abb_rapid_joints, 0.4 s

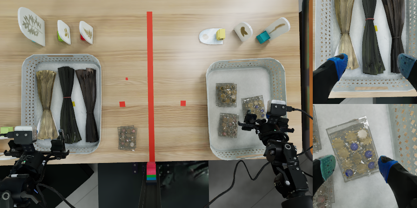R joints -3 61 -30 74 69 -7 -22, 262 -366 59, 50 -10 -86, -15 -99 2, 58. L joints 37 -41 -24 114 -46 -2 50, 226 295 153, 57 -2 -82, -2 -100 1, 70. Camera 302 -13 855, 0 -1 -100, -3 -100 1
T_ROB_R: MoveAbsJ [-2.9,60.8,-30.0,74.3,68.9,-7.0,-21.9], vmax, fine, tool0;
T_ROB_R: g_MoveTo 58.2;
T_ROB_L: MoveAbsJ [37.1,-40.7,-23.7,114.1,-46.5,-1.9,50.4], vmax, fine, tool0;
T_ROB_L: g_MoveTo 69.6;

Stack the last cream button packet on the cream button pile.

T_ROB_R: MoveAbsJ [-3.0,58.7,-28.2,72.5,66.7,-5.9,-22.7], vmax, fine, tool0;
T_ROB_R: g_MoveTo 73.7;
